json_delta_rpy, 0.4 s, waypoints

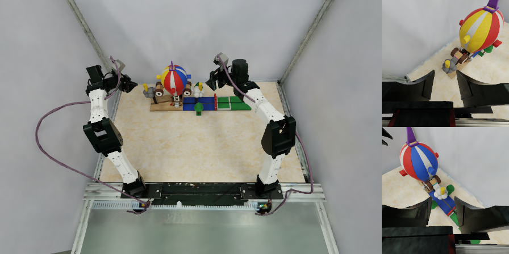R 521 -63 282, 66 69 -29, 72 -69 0, 60. L 529 363 267, 70 -64 -31, -68 -74 -2, 59. Camera -156 12 972, 49 4 -87, 1 -100 -4

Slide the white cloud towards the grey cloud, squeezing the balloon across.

{"right": {"position": {"x": 4.5, "y": -0.4, "z": -13.5}, "rotation": {"roll": -1.1, "pitch": 0.8, "yaw": -0.1}}, "left": {"position": {"x": -4.8, "y": -5.1, "z": -0.7}, "rotation": {"roll": -0.8, "pitch": 0.4, "yaw": -1.7}}}
